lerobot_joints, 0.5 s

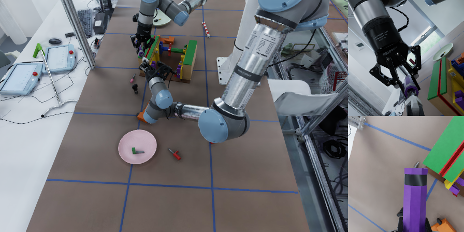R joints 38 -20 68 -84 106 133, 610 117 243, 26 16 -95, -88 -36 -30, 31. L joints -46 -116 -64 -217 -102 -345, 567 221 251, 40 -91 -10, -68 -22 -70, 11. Camera 377 1112 1026, 3 -58 -82, -100 -4 0
{"right_j1.pos": 38.3, "right_j2.pos": -19.6, "right_j3.pos": 67.8, "right_j4.pos": -84.5, "right_j5.pos": 105.7, "right_j6.pos": 133.0, "right_grip.pos": 36, "left_j1.pos": -45.8, "left_j2.pos": -116.3, "left_j3.pos": -64.4, "left_j4.pos": -216.6, "left_j5.pos": -102.3, "left_j6.pos": -344.6, "left_grip.pos": 13}

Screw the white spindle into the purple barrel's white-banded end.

{"right_j1.pos": 38.3, "right_j2.pos": -19.6, "right_j3.pos": 67.8, "right_j4.pos": -84.5, "right_j5.pos": 105.7, "right_j6.pos": 133.0, "right_grip.pos": 0, "left_j1.pos": -45.6, "left_j2.pos": -115.8, "left_j3.pos": -66.4, "left_j4.pos": -213.6, "left_j5.pos": -101.8, "left_j6.pos": -344.4, "left_grip.pos": 0}
